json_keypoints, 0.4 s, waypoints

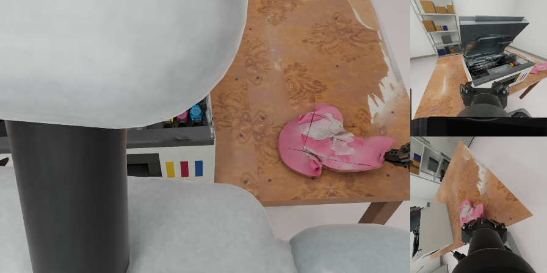R 457 -448 61, 44 50 -75, -29 -71 -65, 10. L 299 325 233, 79 -24 -56, -28 -96 2, 89. Camera -119 -109 1028, 52 5 -85, 9 -100 0
{"right": {"points": [404.2, -508.4, 150.1, 461.0, -437.5, 70.3, 452.4, -458.6, 51.0]}, "left": {"points": [203.5, 353.6, 300.1, 283.8, 272.6, 234.0, 313.9, 377.7, 232.2]}}

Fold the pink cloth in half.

{"right": {"points": [419.9, -450.9, 213.8, 470.5, -409.1, 112.8, 464.5, -426.4, 104.6]}}
